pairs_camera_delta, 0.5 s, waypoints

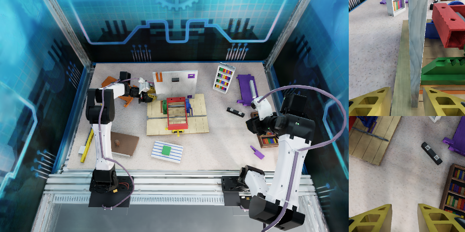R 313 23 766, -23 -7 97, 91 -38 18, 22. L -110 -120 1081, 95 8 30, 7 89 -45, 29. Camera 942, -2 -48 -88

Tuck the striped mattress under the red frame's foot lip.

R: position x=-1 y=+0 z=+0 rotation rx=-0.1 ry=+0.3 rz=+0.2 grip=+1 | L: position x=+11 y=+6 z=-2 rotation rx=-2.3 ry=+0.3 rz=+0.6 grip=+1
